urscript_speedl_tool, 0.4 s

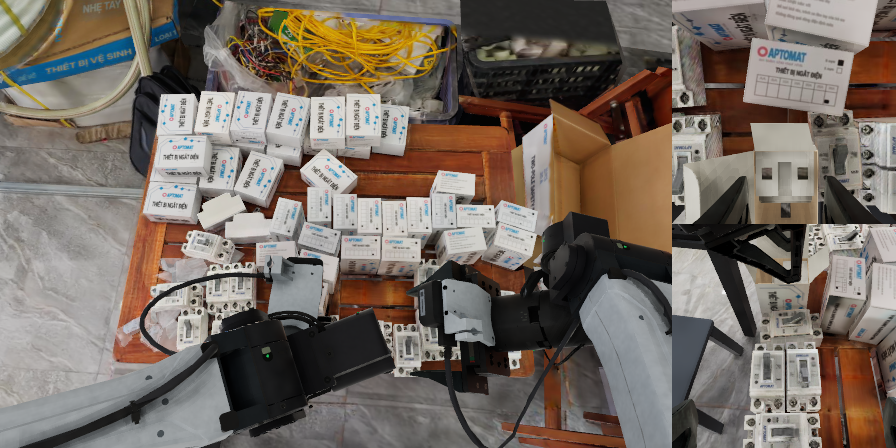R 99 568 86, -78 62 0, 1 1 100, 90. L -48 606 91, 0 93 37, 100 1 -3, 38. Camera 703, 0 93 36, 100 0 0

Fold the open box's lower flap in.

speedl(in_tool([0.000, 0.000, 0.000, 0.00, 0.00, 0.00]), a=5) # right
rq_move(21) # right
speedl(in_tool([0.030, -0.005, -0.077, -0.28, 0.11, -0.11]), a=5) # left
rq_move(159) # left
